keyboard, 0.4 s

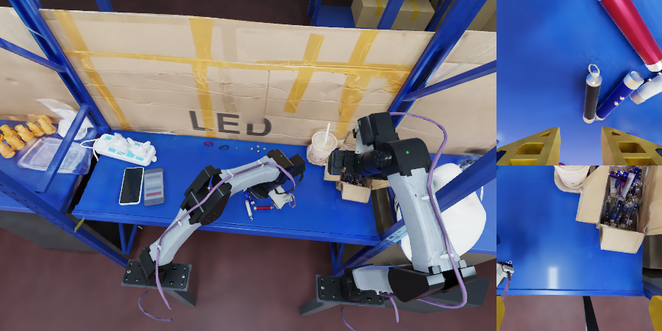R 307 654 410, 2 90 44, 100 1 -8, 93. L 61 908 473, -25 94 24, -64 3 -77, 23. Camera 967, 2 85 53, 100 -2 0

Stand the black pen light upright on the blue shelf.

L> x1
